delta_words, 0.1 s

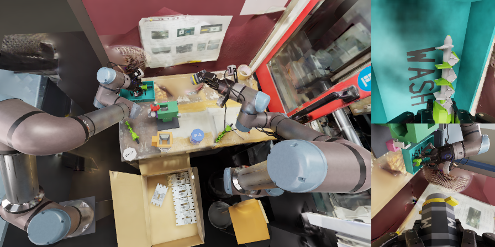R 148 706 496, -72 35 60, -47 -88 -5, 51. L -166 959 571, 43 84 33, -16 -29 94, 26. Camera 982, 9 94 34, 100 -10 0

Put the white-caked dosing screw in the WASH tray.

R right 0 close 41 L down 3 near 1 tipaway 0 open 10
